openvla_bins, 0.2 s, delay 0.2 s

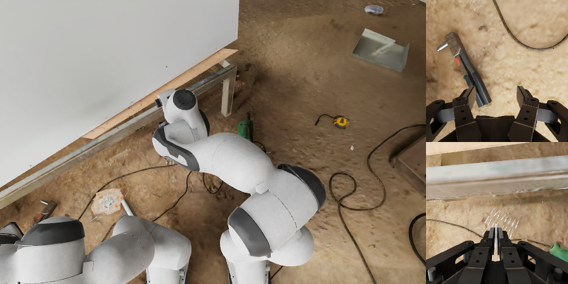R -173 -77 1068, -27 15 95, 84 -45 31, 4. L -725 393 993, -7 27 96, 65 74 -16, 58. Camera 1205, 0 -53 -85

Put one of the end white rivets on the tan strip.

115 105 130 132 124 123 0 128 128 128 128 128 128 174
